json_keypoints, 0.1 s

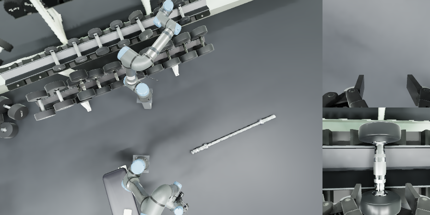R -173 -996 903, 14 -45 -88, -91 -41 6, 63. L -388 653 381, -10 -14 -98, 58 80 -17, 62. Camera -195 158 2266, 1 -21 -98, -100 -3 0
{"right": {"points": [-189.2, -941.8, 1008.8, -135.0, -979.0, 900.3, -210.3, -1012.5, 905.6]}, "left": {"points": [-375.9, 669.7, 499.3, -364.0, 685.3, 374.1, -411.2, 619.9, 388.2]}}

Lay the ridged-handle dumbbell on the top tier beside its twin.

{"done": true}
